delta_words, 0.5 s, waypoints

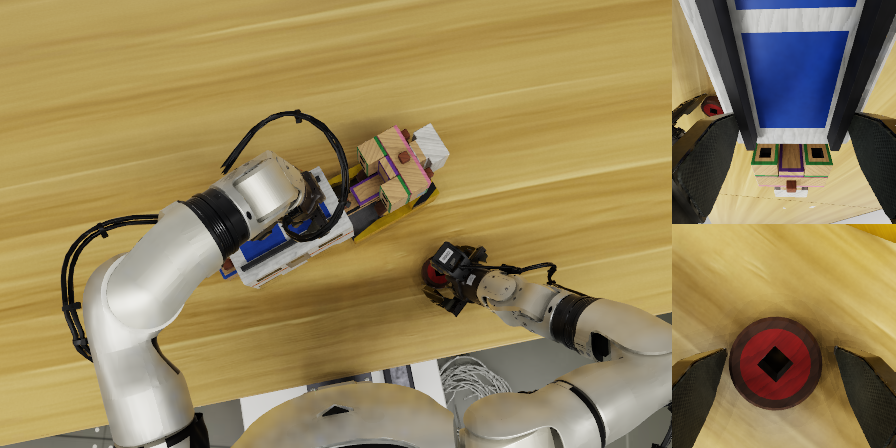R 163 878 102, -39 87 31, 63 0 78, 68. L -32 722 170, 21 97 11, -48 0 88, 64. Camera 894, 0 98 20, 100 0 0

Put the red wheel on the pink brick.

R left 1 down 4 near 2 ccw 1 open 1 L right 0 tipaway 0 close 41
